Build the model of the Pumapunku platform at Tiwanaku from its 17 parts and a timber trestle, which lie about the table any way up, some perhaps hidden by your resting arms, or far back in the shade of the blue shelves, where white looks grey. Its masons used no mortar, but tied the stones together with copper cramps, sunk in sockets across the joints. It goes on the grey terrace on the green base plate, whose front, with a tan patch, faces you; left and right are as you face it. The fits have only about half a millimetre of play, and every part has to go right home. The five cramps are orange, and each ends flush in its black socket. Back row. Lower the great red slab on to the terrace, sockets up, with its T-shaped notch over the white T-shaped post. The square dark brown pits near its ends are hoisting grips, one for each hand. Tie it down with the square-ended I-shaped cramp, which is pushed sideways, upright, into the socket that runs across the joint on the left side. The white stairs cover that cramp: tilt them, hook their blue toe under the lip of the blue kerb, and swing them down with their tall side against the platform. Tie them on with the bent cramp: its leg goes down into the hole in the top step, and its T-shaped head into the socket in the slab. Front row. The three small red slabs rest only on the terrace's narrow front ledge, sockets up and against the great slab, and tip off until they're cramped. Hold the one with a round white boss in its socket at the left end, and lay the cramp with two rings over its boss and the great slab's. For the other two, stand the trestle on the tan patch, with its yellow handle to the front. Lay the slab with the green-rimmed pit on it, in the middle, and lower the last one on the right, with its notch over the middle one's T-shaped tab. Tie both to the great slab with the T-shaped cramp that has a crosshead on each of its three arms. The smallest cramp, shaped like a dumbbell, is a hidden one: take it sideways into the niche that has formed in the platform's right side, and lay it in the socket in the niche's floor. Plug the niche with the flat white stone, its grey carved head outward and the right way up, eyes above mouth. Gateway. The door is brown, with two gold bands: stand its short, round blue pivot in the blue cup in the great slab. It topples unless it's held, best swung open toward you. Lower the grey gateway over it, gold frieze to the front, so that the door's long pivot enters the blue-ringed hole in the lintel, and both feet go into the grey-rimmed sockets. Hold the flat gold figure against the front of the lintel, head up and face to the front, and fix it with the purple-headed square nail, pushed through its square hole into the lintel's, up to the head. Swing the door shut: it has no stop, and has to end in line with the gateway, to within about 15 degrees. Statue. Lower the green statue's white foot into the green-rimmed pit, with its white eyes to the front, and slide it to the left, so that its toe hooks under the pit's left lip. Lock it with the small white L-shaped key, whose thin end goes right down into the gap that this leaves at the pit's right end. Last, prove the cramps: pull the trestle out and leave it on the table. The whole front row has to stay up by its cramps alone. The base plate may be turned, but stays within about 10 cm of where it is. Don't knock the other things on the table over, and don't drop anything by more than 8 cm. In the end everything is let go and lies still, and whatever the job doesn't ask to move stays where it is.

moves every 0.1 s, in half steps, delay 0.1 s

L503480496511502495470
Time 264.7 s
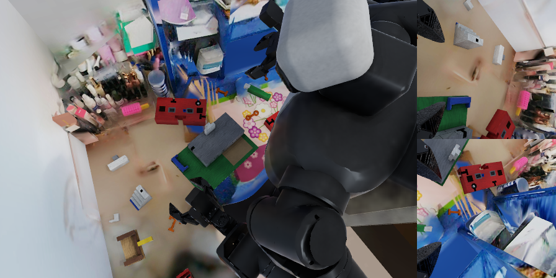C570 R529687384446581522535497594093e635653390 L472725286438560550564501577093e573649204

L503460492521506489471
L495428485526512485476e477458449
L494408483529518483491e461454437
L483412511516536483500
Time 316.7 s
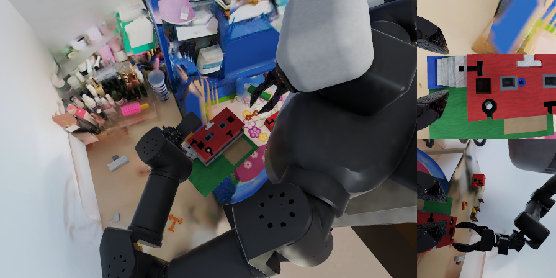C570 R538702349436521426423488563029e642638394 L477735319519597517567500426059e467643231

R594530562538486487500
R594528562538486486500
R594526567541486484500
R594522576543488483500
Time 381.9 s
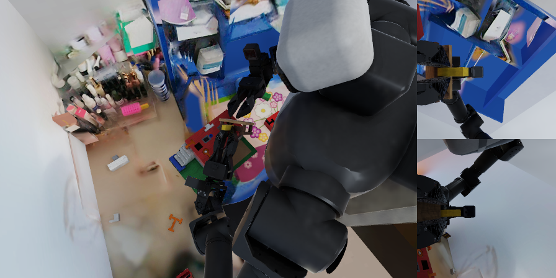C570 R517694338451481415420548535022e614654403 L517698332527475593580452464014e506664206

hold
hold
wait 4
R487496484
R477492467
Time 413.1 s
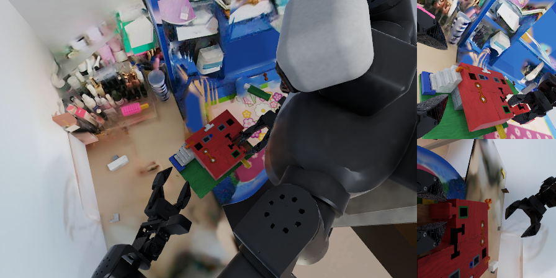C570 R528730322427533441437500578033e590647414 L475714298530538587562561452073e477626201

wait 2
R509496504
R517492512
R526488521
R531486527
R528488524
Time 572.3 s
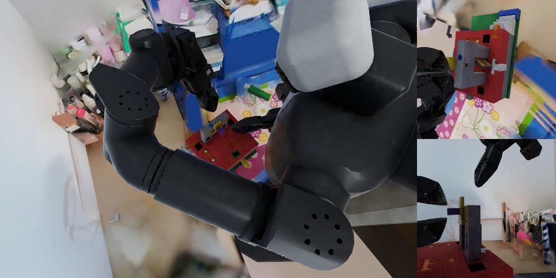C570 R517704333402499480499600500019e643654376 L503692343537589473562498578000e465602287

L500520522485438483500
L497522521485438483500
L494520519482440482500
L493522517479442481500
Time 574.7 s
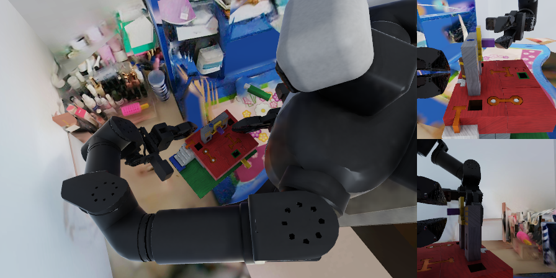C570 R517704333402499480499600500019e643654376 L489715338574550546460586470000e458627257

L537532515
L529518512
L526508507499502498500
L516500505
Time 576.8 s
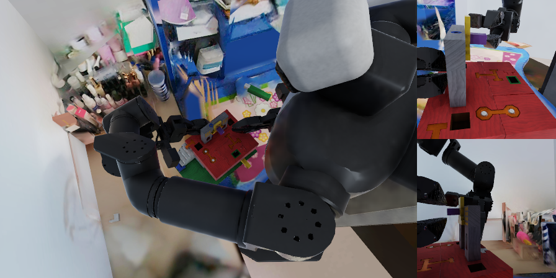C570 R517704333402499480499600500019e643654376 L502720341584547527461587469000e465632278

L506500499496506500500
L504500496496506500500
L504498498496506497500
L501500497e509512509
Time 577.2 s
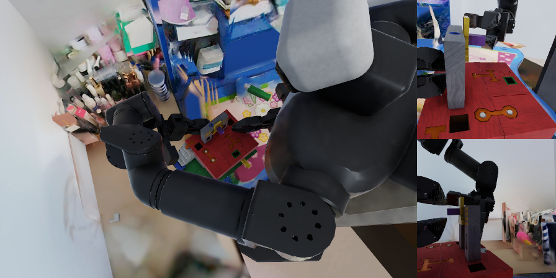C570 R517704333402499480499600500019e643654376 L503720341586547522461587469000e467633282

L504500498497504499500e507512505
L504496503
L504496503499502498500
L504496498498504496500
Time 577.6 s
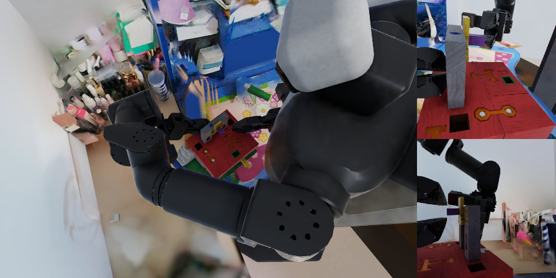C570 R517704333402499480499600500019e643654376 L504720341587546519461586468000e468634284

L504498498
hold
L500498500
L498496501
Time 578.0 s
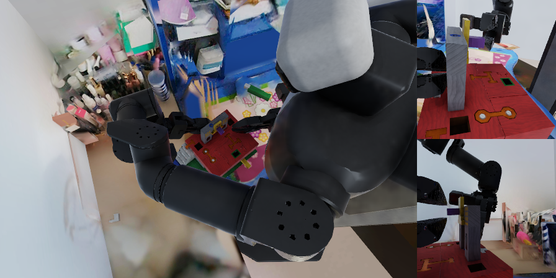C570 R517704333402499480499600500019e643654376 L504720341587545517461587469000e469634285

L477488498504492503500
L456478497507484505500
L428468489512472510500
L419464485517466512500
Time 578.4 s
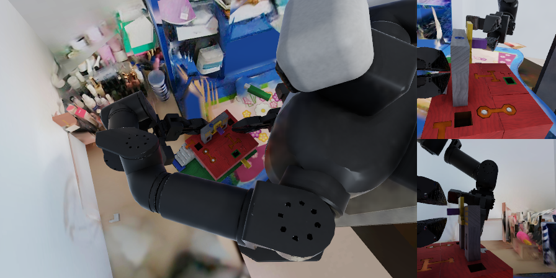C570 R517704333402499480499600500019e643654376 L499718340584548525461586468000e465632278

L428468482514470511500e468486379
L451474487510478506500e485494411
L481480498507488501500
L495494498
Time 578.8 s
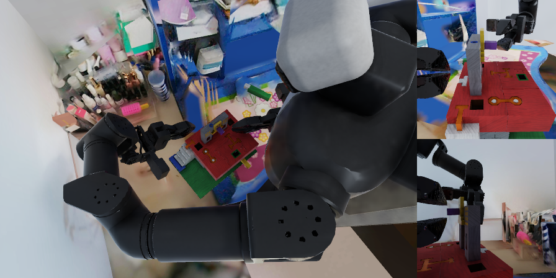C570 R517704333402499480499600500019e643654376 L486713338574550544461586468000e459629258

hold
hold
hold
L493504495506488499500
L488508490509478500500
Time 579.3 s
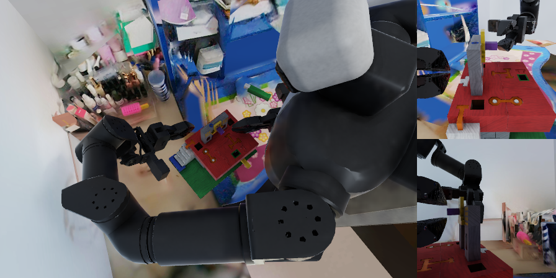C570 R517704333402499480499600500019e643654376 L486712338573550547461587469000e459629253

L484518472510464502500
L485516470514454502500
L494516456513448503500
L506512459512446505500
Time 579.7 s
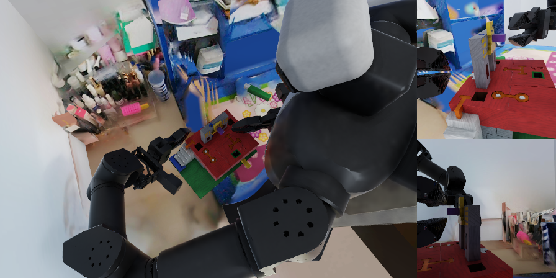C570 R517704333402499480499600500019e643654376 L481715334555546570468589466000e462631231

L516502461512446505500
L521494462511448504500
L521492462510448502500
L519496461507450501500
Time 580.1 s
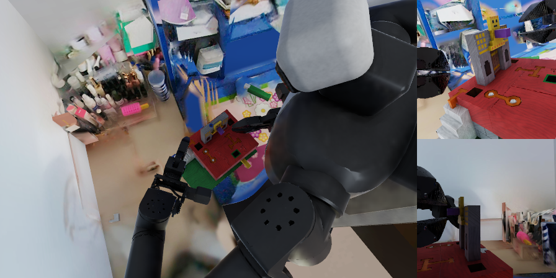C570 R517704333402499480499600500019e643654376 L480715328518540590477590464000e474632207

L524502463504450498500
L525506465504450498500
L535508467504450496500
L537508472504450496500e540574504
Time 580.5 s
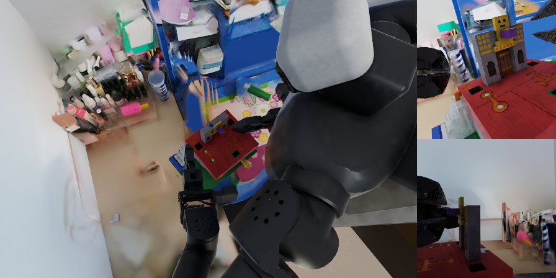C570 R517704333402499480499600500019e643654376 L480715321481536591489592461000e483635200

L538506474504456494500e546582511
L531502473505456493500
L523500479504466496500
L525502487502478495500
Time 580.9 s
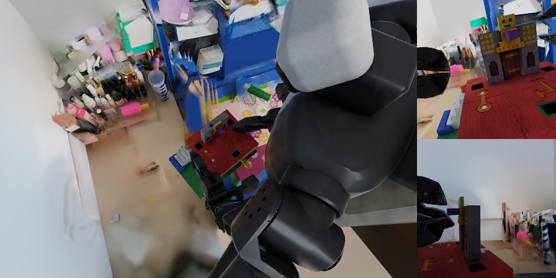C570 R517704333402499480499600500019e643654376 L484714315452534581503593463000e491649202

L512502492501488497500
L512502501
L504502500
hold
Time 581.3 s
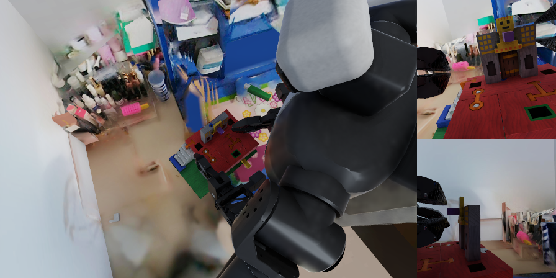C570 R517704333402499480499600500019e643654376 L486715313446534577508593464000e494655204

hold
hold
R508508512508496494513
R515518526517492485513
R519526546527486478510
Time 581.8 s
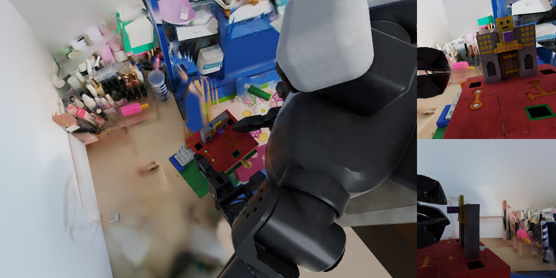C570 R518706335402503478503600504025e643651380 L486715313446534577508593464000e494655204

R522528556532484475500
R518528567538482469500
R515530566538482465500
R514528567538484465500
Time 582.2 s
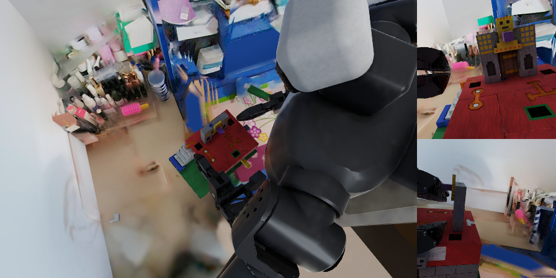C570 R522713347409531471522593529031e640638396 L486715313446534577508593464000e494655204

R515532562537484463500
R522536556537484463500
R523536555537486463500
R530534554535486462500
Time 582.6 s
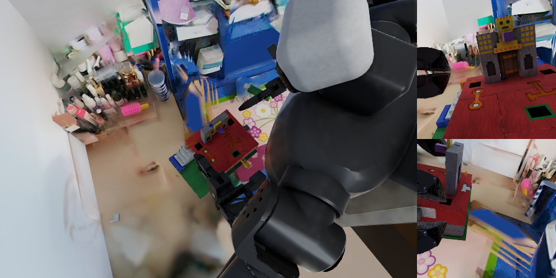C570 R528722360426563476542571557031e631624410 L486715313446534577508593465000e494655204

R533530557535486462500
R541524564537486463500
R545518567538486465500
R556512571537486463500
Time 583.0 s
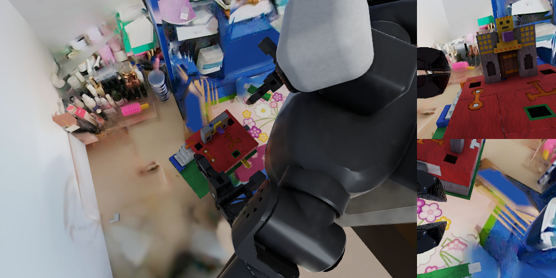C570 R538730373451587490552538576031e624616416 L486715313446534577508593465000e494655204

R562504574537488463500
R552508568532488470500
R541512555525490478500e498504501
R517524538512498489500e525542483
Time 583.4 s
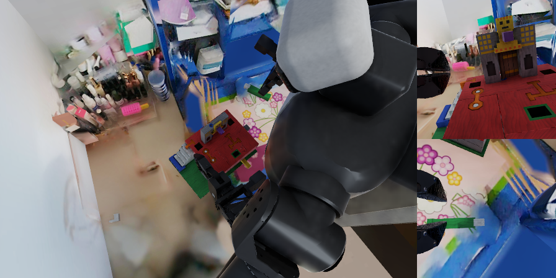C570 R550732387474596509550505587031e621613418 L486715313446534577508593465000e494655204

R498536514
R490522507
R492504506e519526484
R496500504e512514489
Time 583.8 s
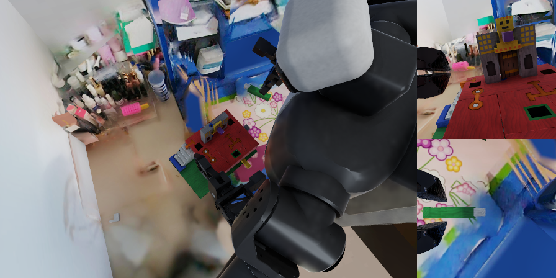C570 R551737390477597512549501587031e625620415 L486715313446534577508593465000e494655204

R502502504
R504502503
hold
hold
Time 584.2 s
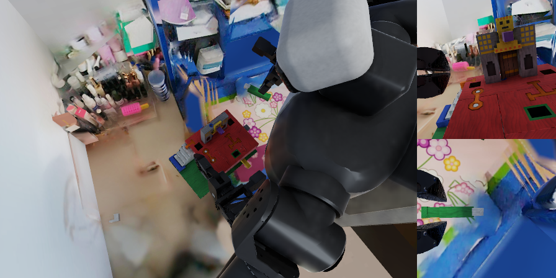C570 R551737390477597512549501587031e626621414 L486715313446534577508593465000e494655204

hold
hold
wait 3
R495520503
R489540505
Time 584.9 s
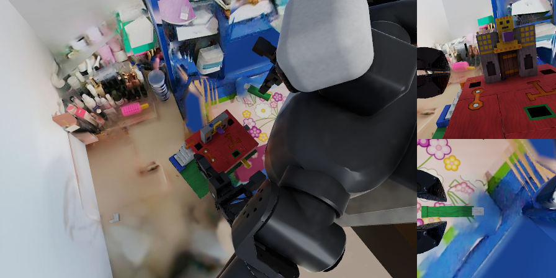C570 R551738390477597512549500587031e627622413 L486715313446534577508593465000e494655204

R483544506
R482540509
R487532505
R491522504
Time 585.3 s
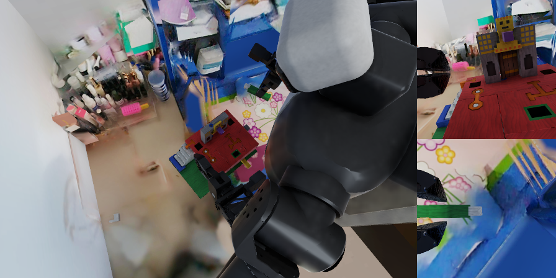C570 R549746391478597512549500587032e630635407 L486715313446534577508593465000e494655204

R494510501501500502468
R496502500501500502468
R497500499500500500478
R497500499500500500478
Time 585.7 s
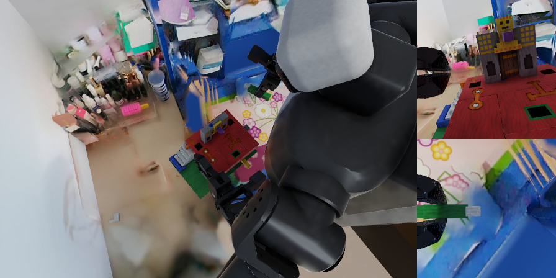C570 R549748392477596513549500587022e630637405 L486715313446534577508593465000e494655204

R497500499500500500478
hold
hold
hold
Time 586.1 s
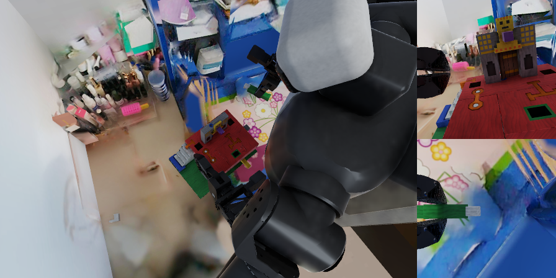C570 R548748392477596513549500587022e630637406 L486715313446534577508593465000e494655204

hold
R500476500
R500454500
R496440497512488505490
R498440487520476508490
R498464470529466512490
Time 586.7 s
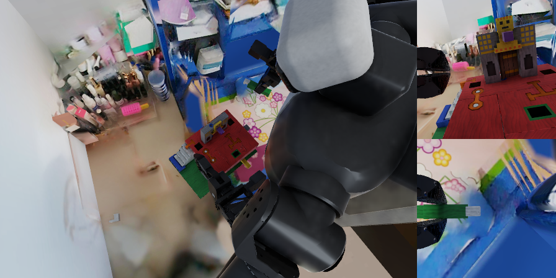C570 R547739392474595517545496589022e630631409 L486715313446534577508593465000e494655204

R490486467538458517490
R489492452536458518490
R482484455537460520490
R483480457539460519490
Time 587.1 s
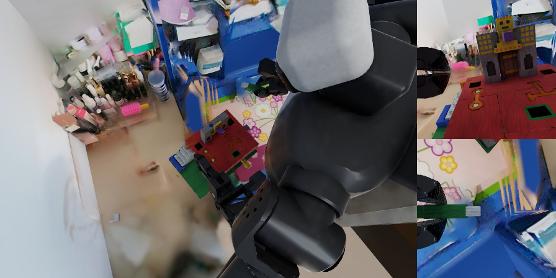C570 R543734387454582533519473594022e633632406 L486715313446534577508593465000e494655204

R483478457538460517490
R485478456538460514490
R485478456540462513490
R486480455540462513490
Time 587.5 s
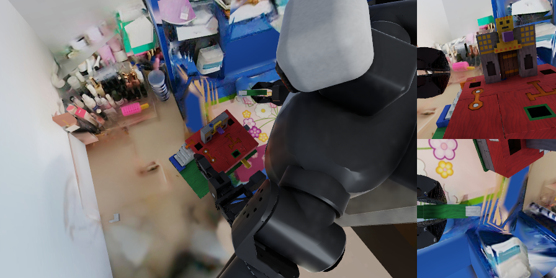C570 R539729380433563539497445584022e636638401 L486715313446534577508593465000e494655204

R491484455541462511490
R493482454543462510490
R490480454543462510490
R489478452546462511490
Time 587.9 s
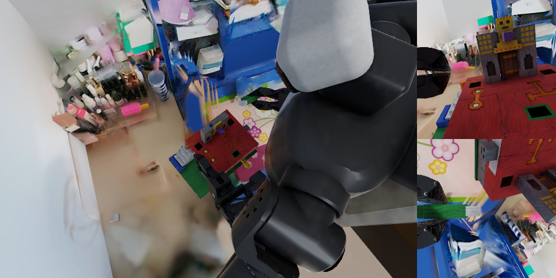C570 R536723372417544535483420558022e636643397 L486715313446534577508593465000e494655204

R486476451547462512490
R485474447544462512490
R483474448544462512490
R483474448545462513490
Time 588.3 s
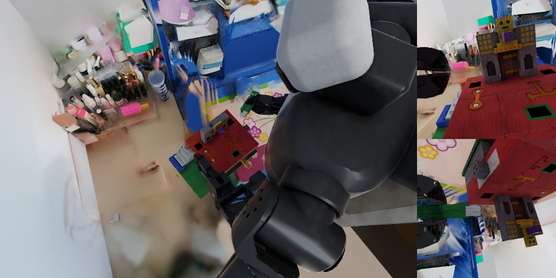C570 R532717362406525522480404522022e634648395 L486715313446534577508593465000e494655204

R482476451547462512490
R481478454547462510490
R483480457547462510490
R484484459547464510490
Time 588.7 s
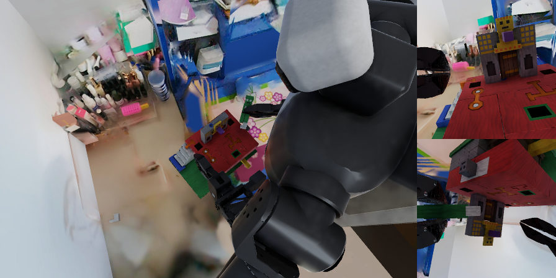C570 R528711351401512500488402483022e631650396 L486715313446534577508593465000e494655204

R483488462549466509490
R483488462552466510490
R484488463553466511490
R485486461551466512490
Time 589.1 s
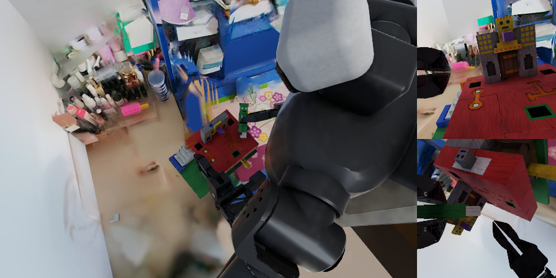C570 R525708341403509478504415447022e627649400 L486715313446534577508593465000e494655204

R484484459551466512490
R486482458550466515490
R486478454549466518490
R486478451550468520490
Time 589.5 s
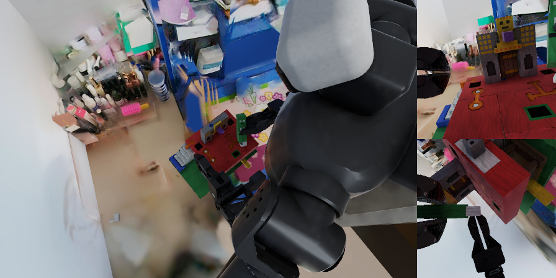C570 R523706330411513457528441424022e624646405 L486715313446534577508593465000e494655204

R486476451551468521490
R486478455551468521490
R486478462552470523490
R485494474542476521490
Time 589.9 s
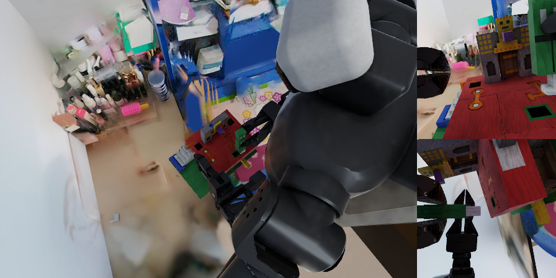C570 R522704319421521442554478419022e621643408 L486715313446534577508593465000e494655204

R487508482534482519490
R491526491518492509490
R493528499
R499522503
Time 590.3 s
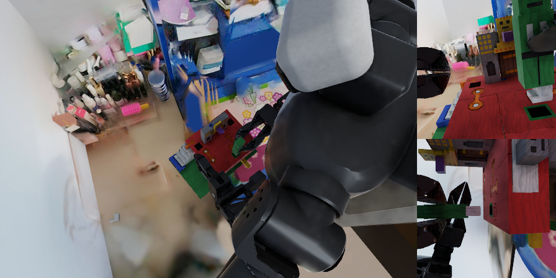C570 R520707316425525438564500423022e618644409 L486715313446534577508593465000e494655204

R502508499
hold
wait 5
R500502500
R502506499
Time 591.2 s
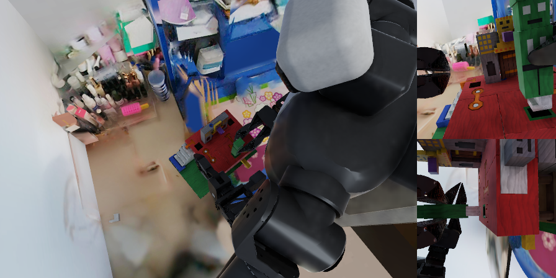C570 R520709316425526439563500423022e618645408 L486715313446534577508593465000e494655204

R502508499
R500508500
R500508500
R500508500
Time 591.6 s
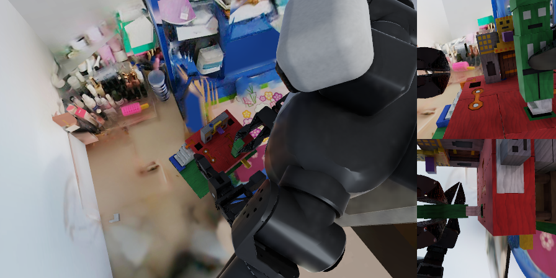C570 R520710316425525439563500423022e618646408 L486715313446534577508593465000e494655204

R500506500
R500506500
R500506500
R500508500
